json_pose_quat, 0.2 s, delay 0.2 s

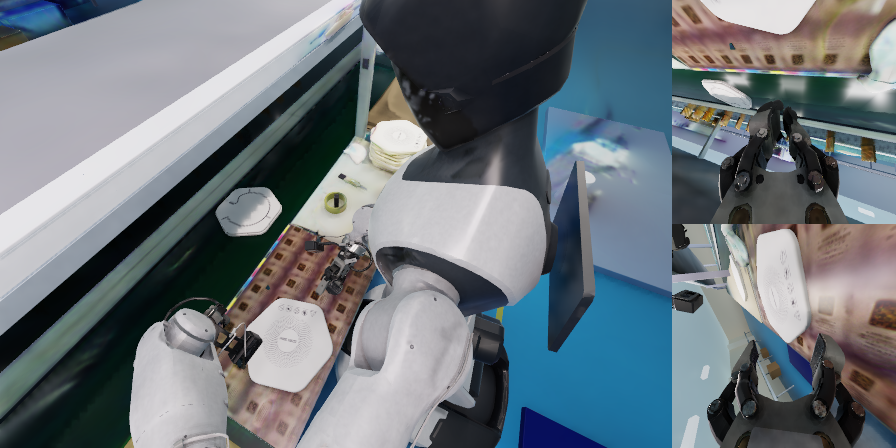R 218 105 73, 21 83 -52, -12 -51 -85, 77. L 409 318 152, 34 -30 -89, 17 95 -26, 0. Camera 48 363 845, 26 -52 -81, -89 -45 0
{"right": {"position": [0.218, 0.105, 0.073], "rotation": [0.485, -0.866, 0.104, -0.062], "gripper": 0.077}, "left": {"position": [0.409, 0.318, 0.152], "rotation": [0.185, 0.063, 0.970, -0.144], "gripper": 0.000}}

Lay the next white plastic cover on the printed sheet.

{"right": {"position": [0.221, 0.093, 0.076], "rotation": [0.505, -0.850, 0.143, -0.049], "gripper": 0.078}, "left": {"rotation": [0.186, 0.062, 0.970, -0.143]}}
